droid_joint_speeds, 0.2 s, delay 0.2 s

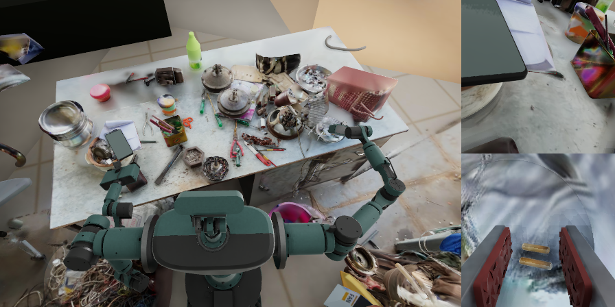R joints 163 -38 6 58 88 -44 -163, 618 -636 27, 55 8 -83, -16 -97 -20, 25. L joints -64 -97 118 -158 32 65 -23, 407 422 152, 93 2 -36, 13 -95 29, 86. Camera -138 -47 1189, 48 -1 -88, -2 -100 0

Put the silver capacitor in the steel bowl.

[0.09, 0.05, 0.00, 0.11, -0.04, -0.10, 0.07, 0.68, 0.00, 0.00, 0.00, 0.00, 0.00, 0.00, 0.00, 0.00]
